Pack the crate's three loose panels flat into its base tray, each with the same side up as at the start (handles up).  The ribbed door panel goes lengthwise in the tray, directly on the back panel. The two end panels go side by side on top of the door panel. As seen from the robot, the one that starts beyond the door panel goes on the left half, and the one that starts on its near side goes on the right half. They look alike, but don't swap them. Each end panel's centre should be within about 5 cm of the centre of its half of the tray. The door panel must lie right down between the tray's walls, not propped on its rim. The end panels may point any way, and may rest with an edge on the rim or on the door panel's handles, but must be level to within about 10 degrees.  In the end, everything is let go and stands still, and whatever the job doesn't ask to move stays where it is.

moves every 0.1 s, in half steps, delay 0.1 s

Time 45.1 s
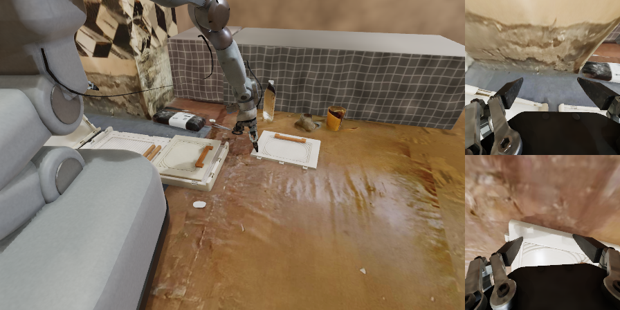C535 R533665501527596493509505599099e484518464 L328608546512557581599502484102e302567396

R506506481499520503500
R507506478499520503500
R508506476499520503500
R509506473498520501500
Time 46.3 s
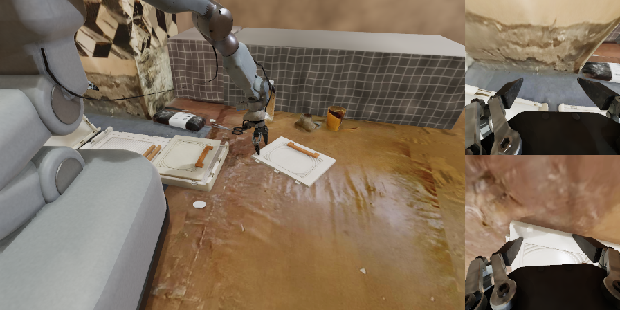C535 R538665492518597485548504588098e487523458 L328608546512557581599502484102e302567396

R499506473499514503500
R498506471500514504500
R496508467500516506500
R496508467500518506500
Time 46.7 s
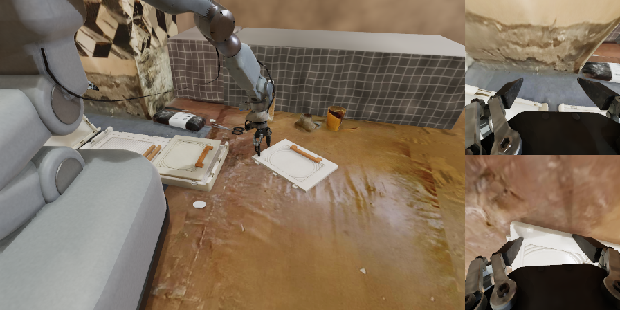C535 R539665489515598485556504583098e489523456 L328608546512557581599502484102e302567396

R496506467500518506500
R496506467502520506500
R494508466503520508500
R493508469503520509500
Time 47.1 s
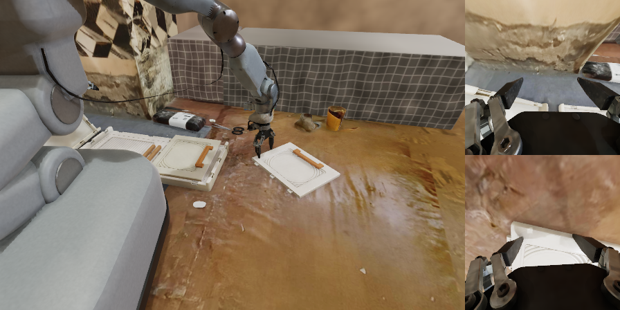C535 R540665485509599487567504574098e492523452 L328608546512557581599502484102e302567396

R493508470505520509500e522502468
R494508472506518511500e522502466
R491508476509520512500
R494508477508520510500
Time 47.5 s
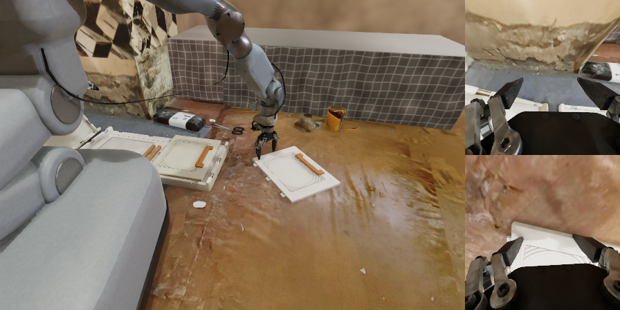C535 R540666481501600492577504564098e496522447 L328608546512557581599502484102e302567396

R492508477508520510500
R492508477508520510500
R492508477510518509500
R492506477510518509500
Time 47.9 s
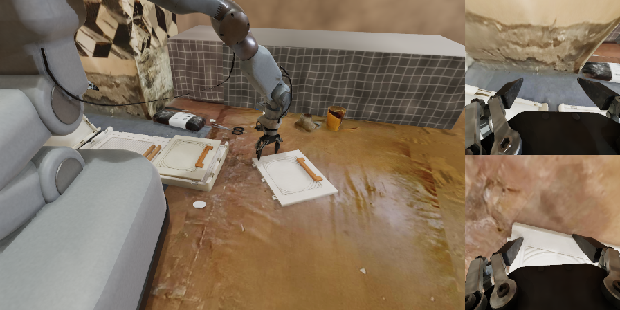C535 R540666479494600501585504553098e500521441 L328608546512557581599502484102e302567396

R491506476509520507500
R489506476509520507500
R487508477509518507500
R487508477507518506500
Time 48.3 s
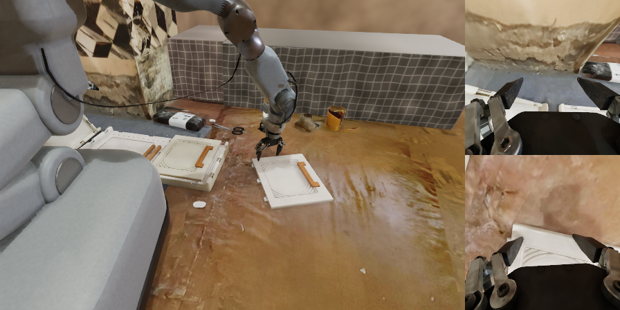C535 R540666477491599510591504540098e504519436 L328608546512557581599502484102e302567396

R489496481501510504500
R488484485
R497448491
R508420493500504500500
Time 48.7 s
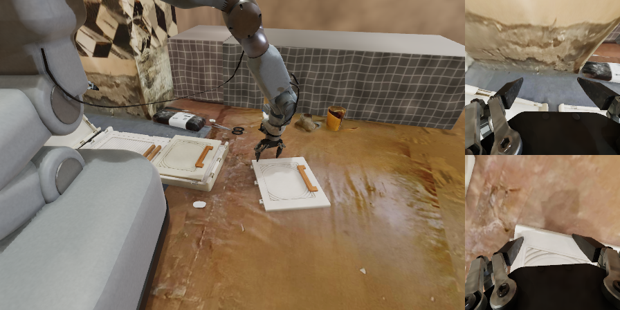C535 R539662474490599511593505537097e508513431 L328608546512557581599502484102e302567396

R520432480499508496500
R517458472499508496500e523458458
R525476463497508497500e514476463
R539480460498512494500
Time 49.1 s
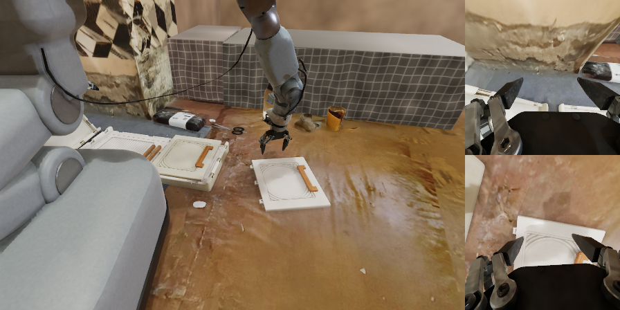C535 R545651468494599510595502531096e513502424 L328608546512557581599502484102e302567396

R542484457495512493500
R541484455495510493500
R542484457497510492500
R543484454495512493500
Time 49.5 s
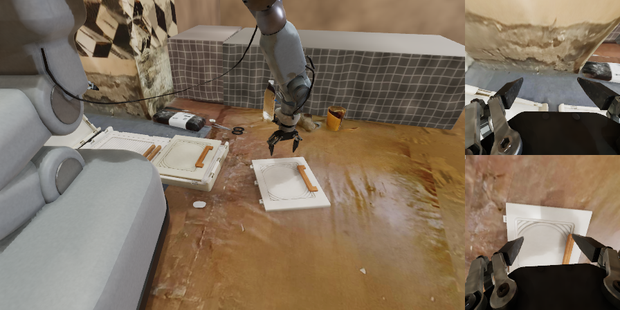C535 R554648459501600508597497523096e515499420 L328608546512557581599502484102e302567396

R543486454495512493500
R544486456495512493500
R529490470496506495500
R527490475498506494500
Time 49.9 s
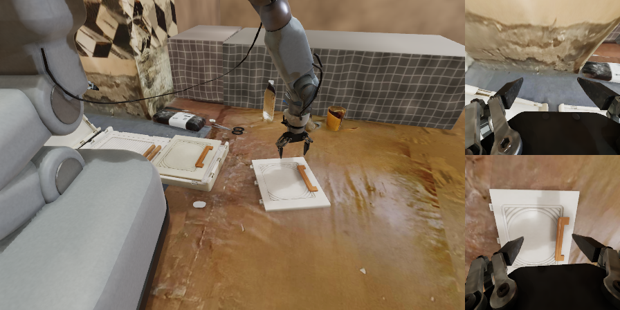C535 R562645451506600504598494516096e516496417 L328608546512557581599502484102e302567396

R524490474498506494500
R527490469498508494500
R515494484
R510496486497504499500
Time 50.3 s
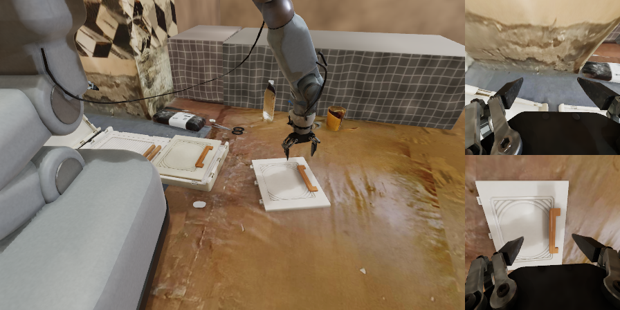C535 R567644447509600503599490513096e516495415 L328608546512557581599502484102e302567396

R512494485
R516494486499504498500
R516494486
R512496487499504498500
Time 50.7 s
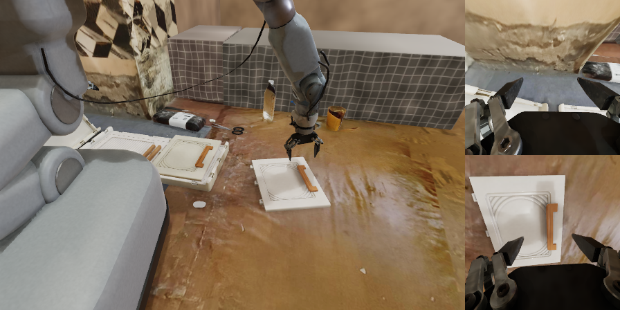C535 R569643445510599502599489511096e516495415 L328608546512557581599502484102e302567396

R513494489
R513494489499502498500
R511496490
R504498494
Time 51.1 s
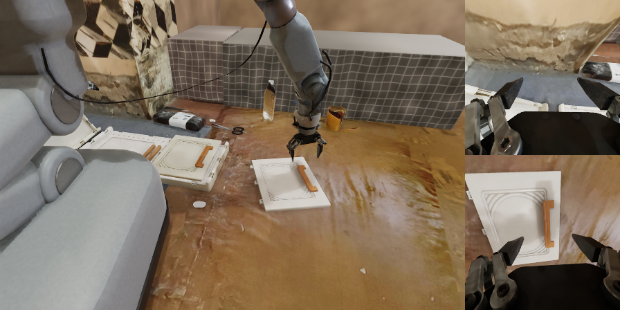C535 R571642443512599501599488510096e516494414 L328608546512557581599502484102e302567396

hold
hold
hold
R504524499500502500460
R506552500500502500460
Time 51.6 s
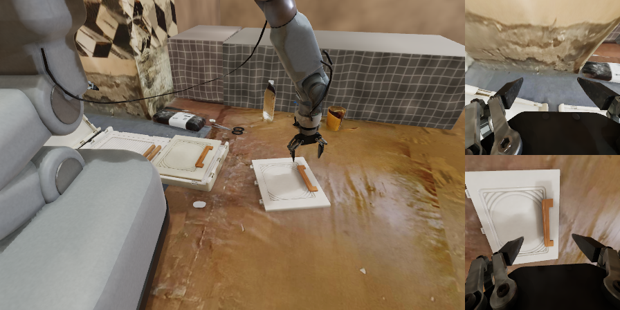C535 R572643443512599502599488508088e516496415 L328608546512557581599502484102e302567396

R505540496497498499460
R511532494497498499480
R516534496499500498492
R508540497
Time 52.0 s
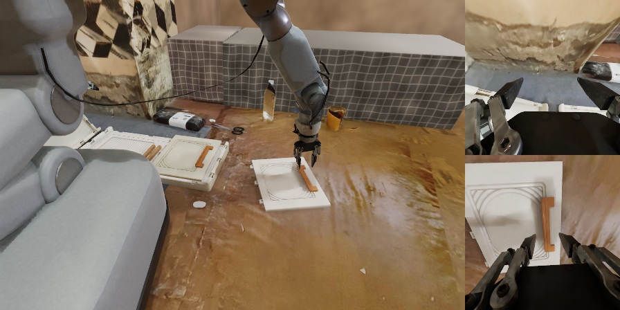C535 R572653443511599501599488509048e514504419 L328608546512557581599502484102e302567396

R508520497
R509514497
R506518500
R501522502
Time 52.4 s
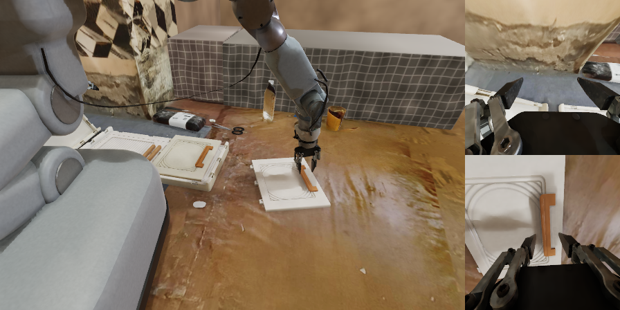C535 R573657442512599501599488509048e511511422 L328608546512557581599502484102e302567396

R504516500
R506512500
R504514500
R503514501
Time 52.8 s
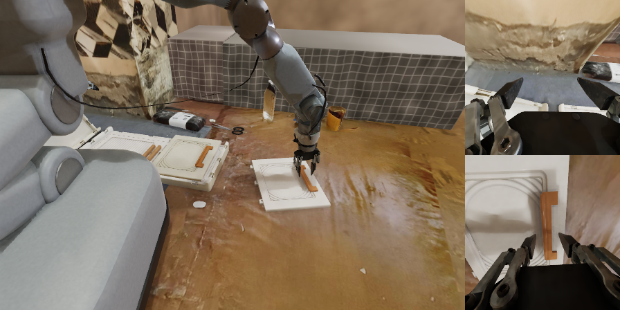C535 R573660442512599501599488509048e509516423 L328608546512557581599502484102e302567396

R503512501
R503504501
hold
hold
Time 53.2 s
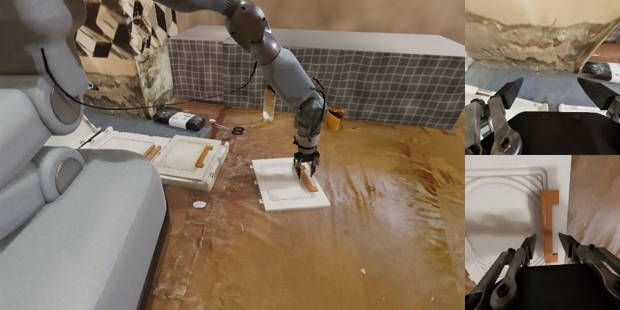C535 R574662442512599501599488509048e508519423 L328608546512557581599502484102e302567396

hold
R501500502500500500460
R501500502500500500460
R501500502500500500462
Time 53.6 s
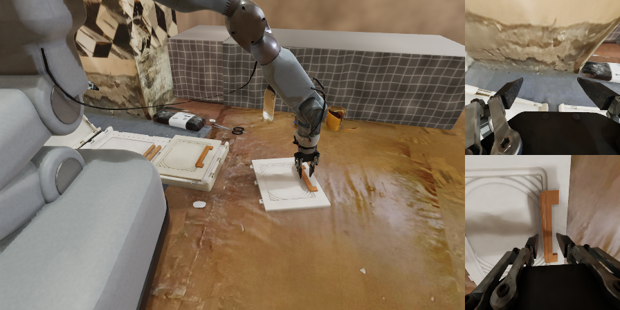C535 R574662442512599501599488509020e508519423 L328608546512557581599502484102e302567396

R498502501501500502480
R498502501501500502480
R498502501500500500480
R498474501
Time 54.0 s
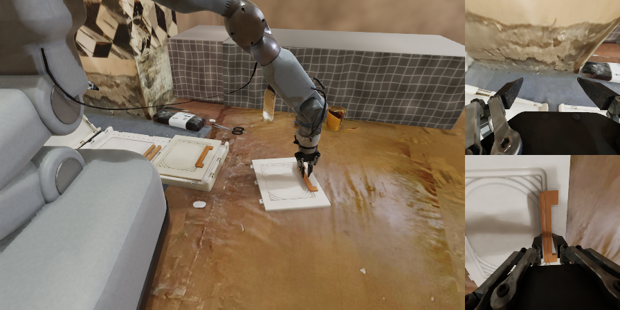C535 R574662442512599501599488509020e509516422 L328608546512557581599502484102e302567396

R496446501
R498410501
R490394502
R483436506
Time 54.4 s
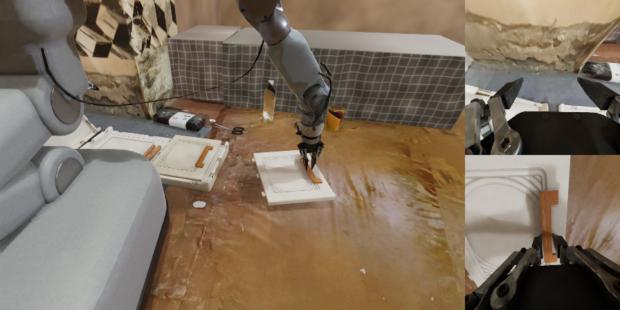C535 R576645441513599500599487509020e514503419 L328608546512557581599502484102e302567396

R483486511
R483508506
hold
hold
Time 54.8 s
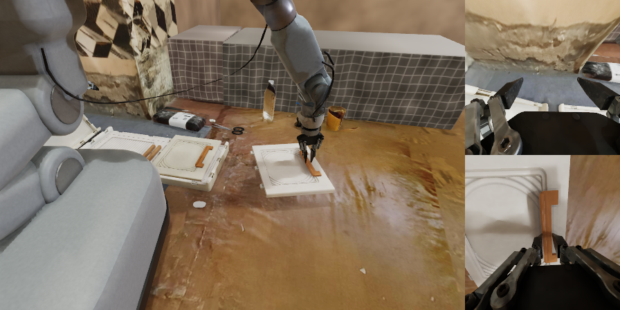C535 R574643442512599501599488509020e516496415 L328608546512557581599502484102e302567396

hold
R472498506
R445498512500502500490
R419502523
R414504527501502504490
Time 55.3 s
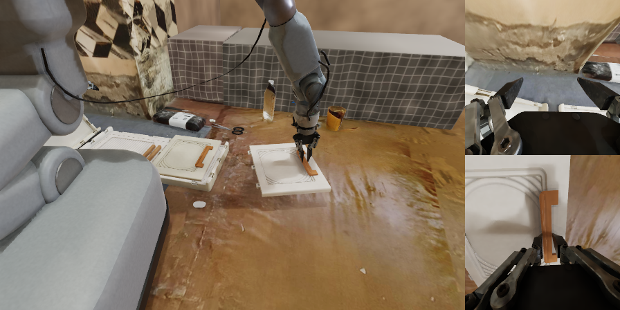C535 R566642444513599500599487508020e517492413 L328608546512557581599502484102e302567396

R418502526501504502490
R420502525
R418502526501502504490
R419500523501504504490
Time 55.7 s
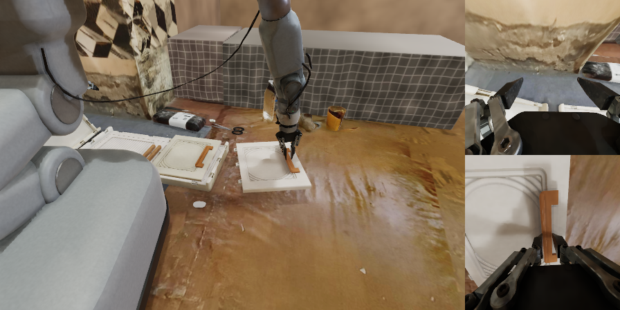C535 R551643448513599500599487506020e517489410 L328608546512557581599502484102e302567396

R423500522
R421500523501502502490
R421500523501504502490
R422500525
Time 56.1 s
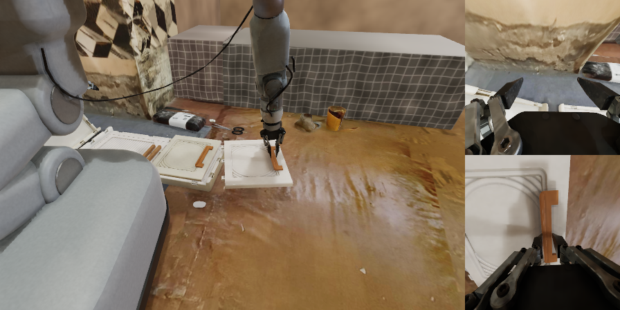C535 R537643452513599499599487502020e517488410 L328608546512557581599502484102e302567396

R423500522501502502490
R421500523
R417500524501502502490
R420500525501504502490
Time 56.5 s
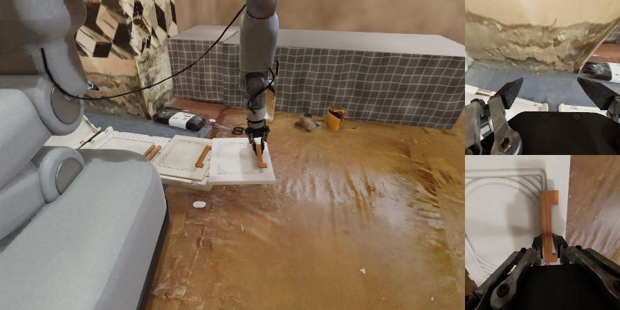C535 R524642455513599499599487500020e517489411 L328608546512557581599502484102e302567396

R419500523
R421500523501502502490
R421500523
R422500525501502502490e497522510
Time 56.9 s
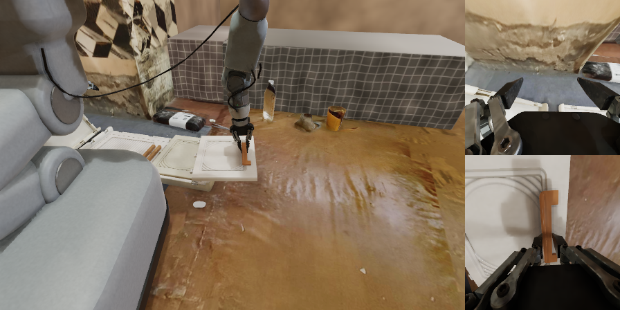C535 R509642459513599499599487497020e517491413 L328608546512557581599502484102e302567396

R421498523e495524510
R420500521501504504490
R420500519
R425500521501502502490
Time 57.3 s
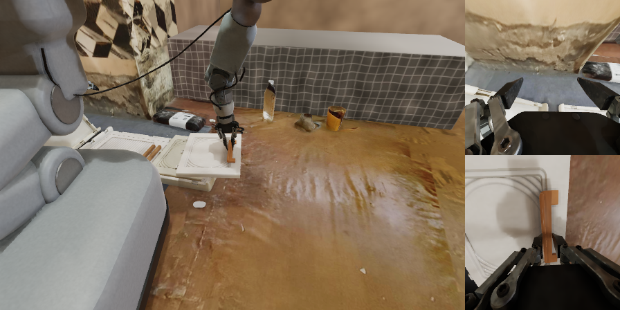C535 R495642463512599499599488494020e516496417 L328608546512557581599502484102e302567396

R422500520
R422498525501502502490
R421498523501504502490
R424498524
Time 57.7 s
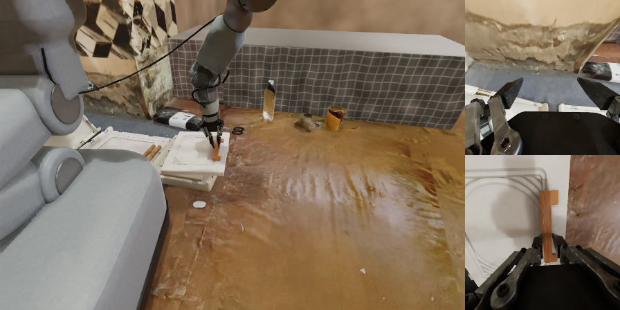C535 R480642467512599498599488492020e514501422 L328608546512557581599502484102e302567396

R423498522501502502490
R423498522501504502490
R423498522
R425498523501502502490
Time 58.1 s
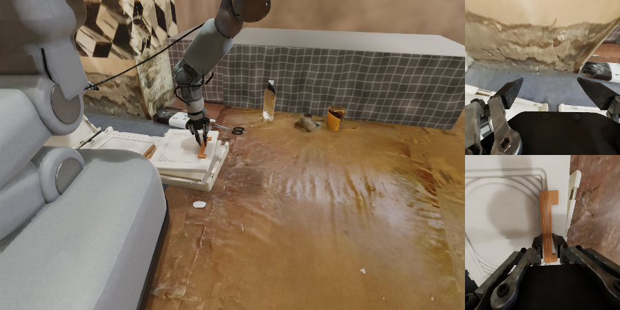C535 R466642471512599498599488489020e510507429 L328608546512557581599502484102e302567396

R425498523
R425498523500504500490
R423498522
R425498523503502501490
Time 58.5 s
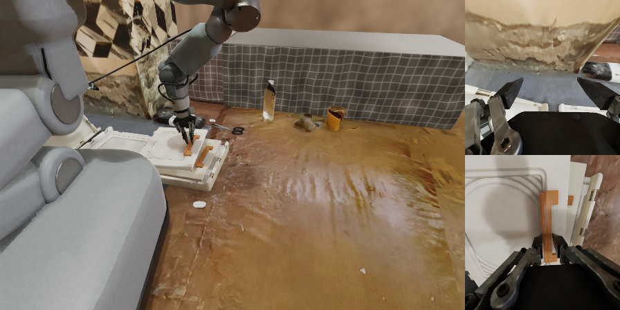C535 R451642475512599497598488487020e505514437 L328608546512557581599502484102e302567396

R429498522503504501490
R427500521
R425500521500504500490e461546527
R427498523e460544525
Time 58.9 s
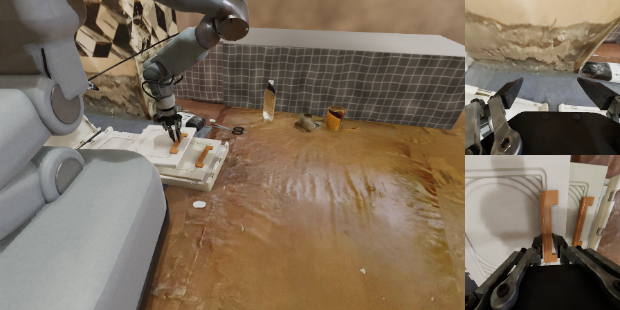C535 R437642479512599498598488485020e498521444 L328608546512557581599502484102e302567396

R426500519499504503490
R428500518499504503490
R429500522500504500490
R427498523502504499490
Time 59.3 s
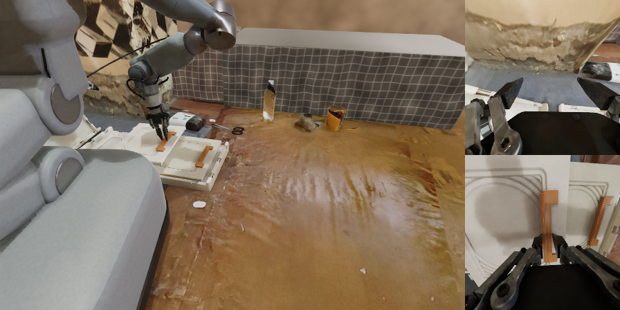C535 R423642482512599497598488482020e489528450 L328608546512557581599502484102e302567396

R427498523501504502490
R428498520
R432498523500504500490
R427498523500506500490
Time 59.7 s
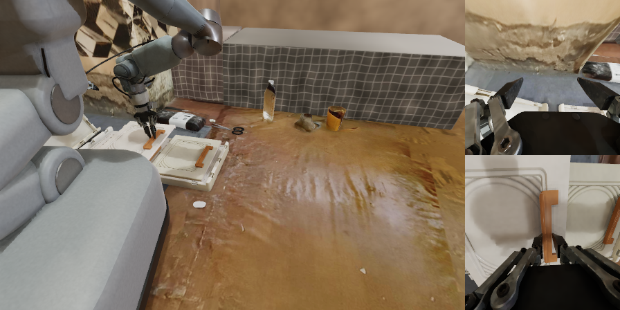C535 R409642486511599497597488480020e479533457 L328608546512557581599502484102e302567396

R429500522e441506543
R429502522500504500490e440500546
R440516522
R452528515502502499490
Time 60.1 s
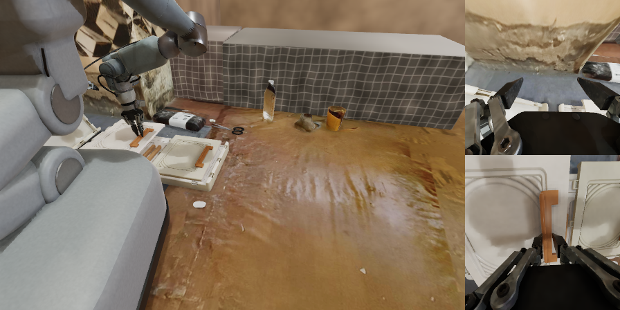C535 R394643490511599497597489478020e468536464 L328608546512557581599502484102e302567396

R471526509
R484528502e475498513
R491530503e480494514
R497528503
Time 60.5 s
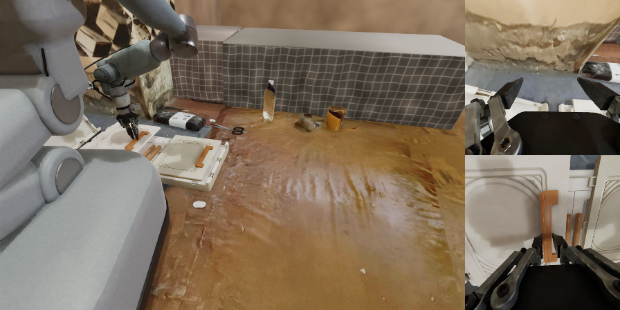C535 R390649491511599497597488477020e461537466 L328608546512557581599502484102e302567396

R496522501
R496518500
R495516498
R496512500
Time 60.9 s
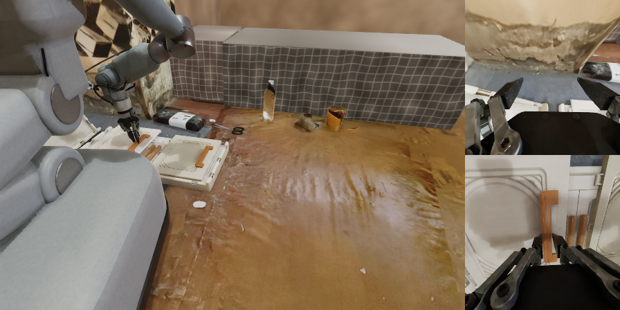C535 R390652492511599497596488476020e459538467 L328608546512557581599502484102e302567396

R495512498e491494510
R496514500e491494510
R496510501
R496504501
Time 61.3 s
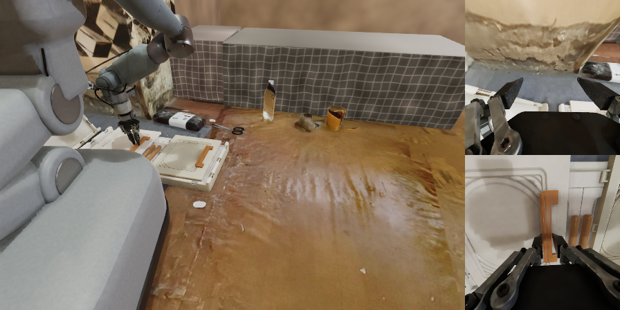C535 R390655492512599497596488477020e458537467 L328608546512557581599502484102e302567396

R496502500
R496500500
R495500498
R495500498
R495500498
R495500498
R495500498
R496500500
hold
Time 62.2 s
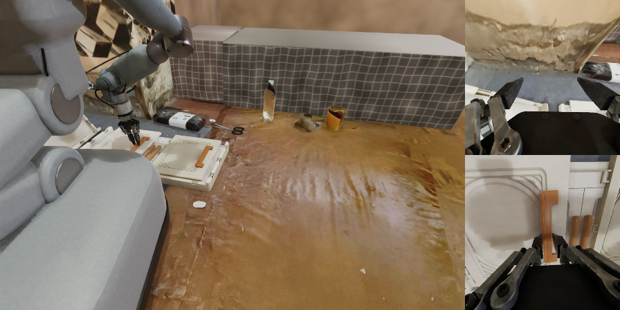C535 R390655492511599497597488477020e457538468 L328608546512557581599502484102e302567396

hold
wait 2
R500500500500502500540
R500500500500502500540
R500500500500502500534
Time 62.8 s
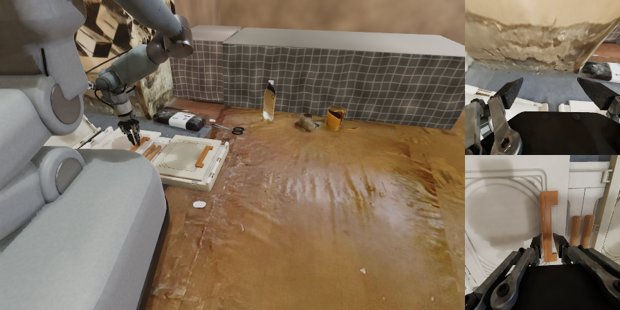C535 R390655492511599497596488476044e457538468 L328608546512557581599502484102e302567396

R501500497498500501515
hold
hold
hold
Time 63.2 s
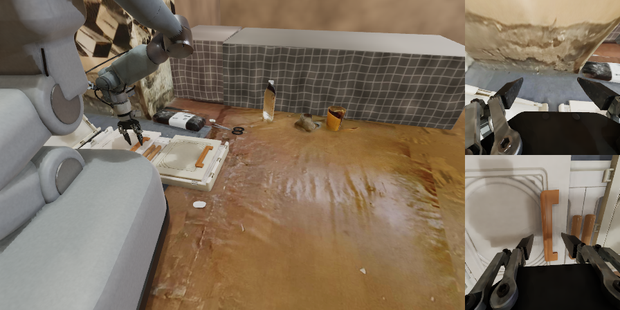C535 R389655492511599497597489477058e458537468 L328608546512557581599502484102e302567396

hold
R504460500
R506418498
R508402499
R514410491
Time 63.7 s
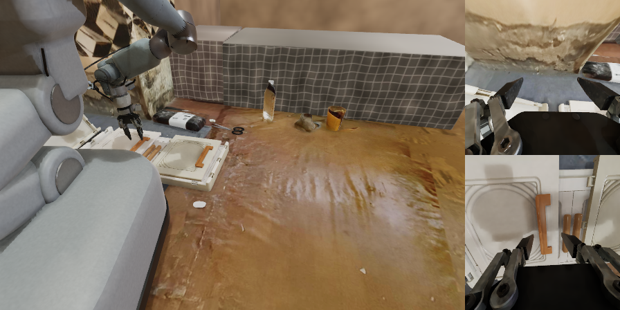C535 R391643491511599496596488476058e463533468 L328608546512557581599502484102e302567396

R523428487
R523438487
R525444487e537452508
R525444487e536448510
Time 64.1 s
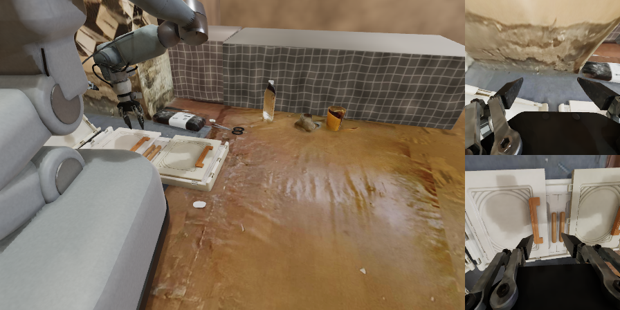C535 R397630488511599496596488476058e472526469 L328608546512557581599502484102e302567396

R528442490
R529444485
R516466490
R501488497
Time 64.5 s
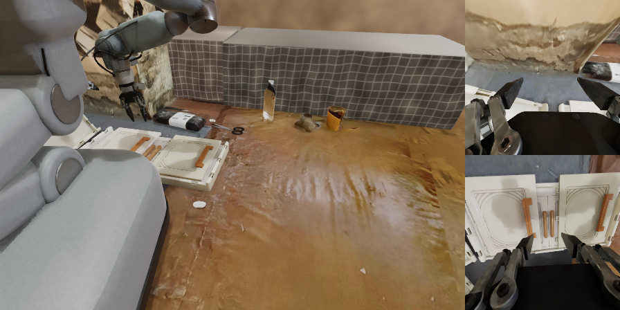C535 R402620487511599496596489476058e478519469 L328608546512557581599502484102e302567396

hold
Re498492505
Re498492505
hold
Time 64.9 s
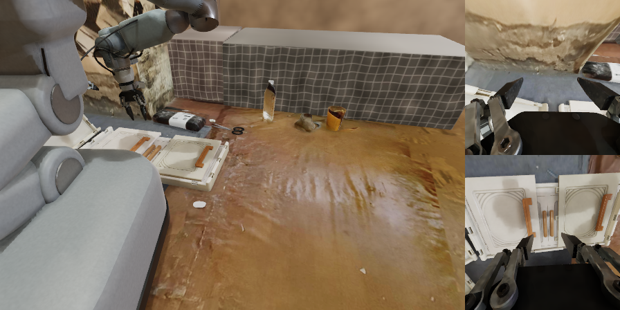C535 R402620487511599496596489476058e478518469 L328608546512557581599502484102e302567396

hold
hold
hold
hold
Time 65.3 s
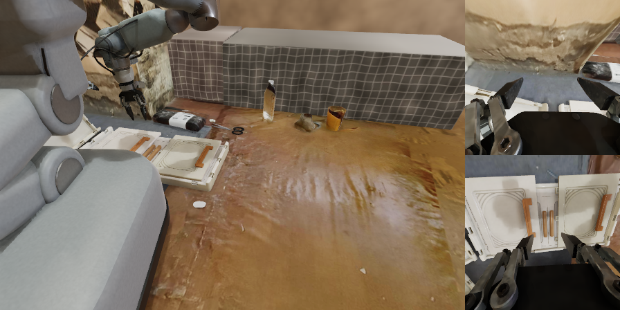C535 R402620487511599496596489476058e478517469 L328608546512557581599502484102e302567396

hold
hold
hold
hold
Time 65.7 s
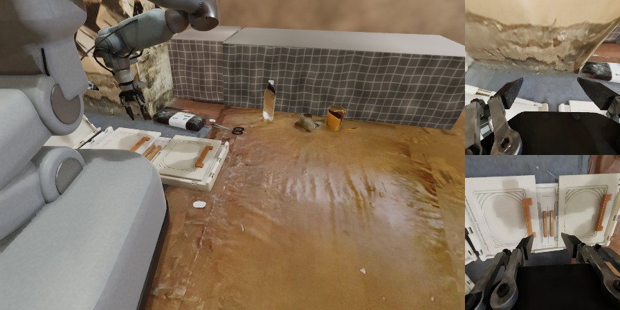C535 R402620487511599496596488476058e478517469 L328608546512557581599502484102e302567396

hold
hold
hold
hold
